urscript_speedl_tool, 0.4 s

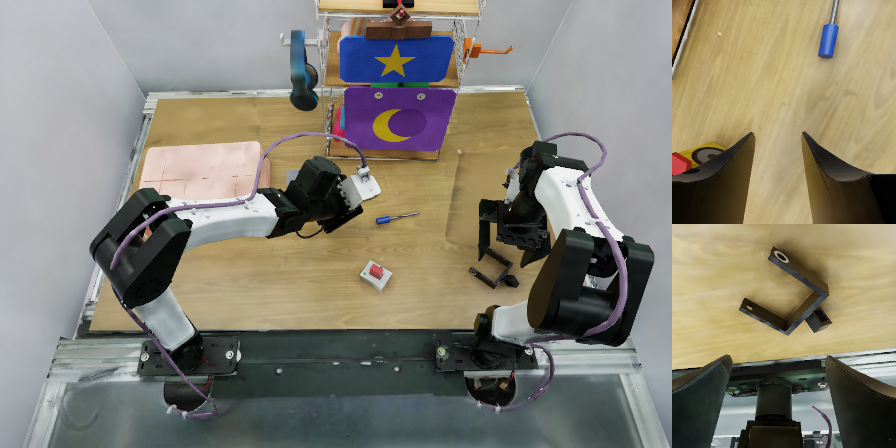R 329 769 349, -1 100 1, 98 1 -20, 82. L -7 781 477, 56 66 50, 42 29 -86, 40. Camera 861, -2 87 49, 100 2 0

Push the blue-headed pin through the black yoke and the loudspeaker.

speedl(in_tool([-0.002, -0.011, -0.011, 0.00, -0.01, 0.70]), a=5) # right
rq_move(0) # right
speedl(in_tool([0.038, 0.030, 0.079, -0.47, 0.45, -0.22]), a=5) # left
rq_move(131) # left
